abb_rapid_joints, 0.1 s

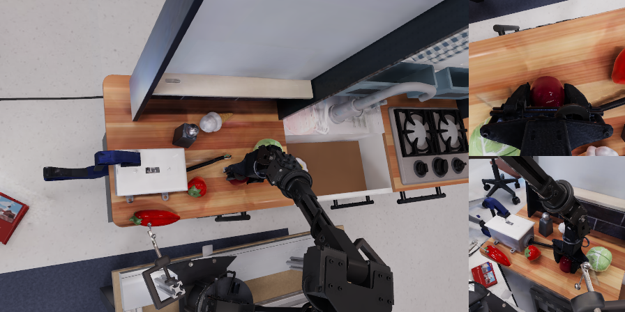R joints -22 10 41 -1 39 -10, 231 -92 125, 0 0 -100, 19 98 0, 40. Camera 158 247 800, 15 -43 -89, -10 -90 42
MoveAbsJ [-21.5,10.3,40.5,-0.9,39.0,-10.0], vmax, fine, tool0;
g_MoveTo 39.8;

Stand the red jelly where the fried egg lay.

MoveAbsJ [-21.5,10.3,40.6,-1.0,38.9,-9.5], vmax, fine, tool0;
g_MoveTo 53.4;
